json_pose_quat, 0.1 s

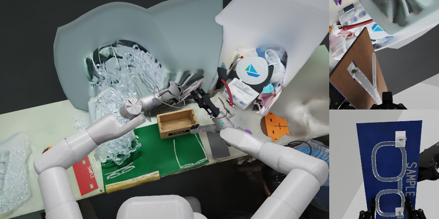R 553 -167 305, 67 62 41, -73 43 54, 46. L 569 -120 310, 47 -83 -30, 86 35 37, 0. Camera 73 -12 1133, 44 -2 -90, -6 -100 -1
{"right": {"position": [0.553, -0.167, 0.305], "rotation": [0.649, -0.031, 0.542, 0.534], "gripper": 0.046}, "left": {"position": [0.569, -0.120, 0.310], "rotation": [0.558, 0.536, 0.603, -0.193], "gripper": 0.000}}

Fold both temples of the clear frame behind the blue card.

{"right": {"rotation": [0.649, -0.030, 0.542, 0.533], "gripper": 0.000}, "left": {"position": [0.564, -0.122, 0.305], "rotation": [0.557, 0.538, 0.602, -0.195]}}
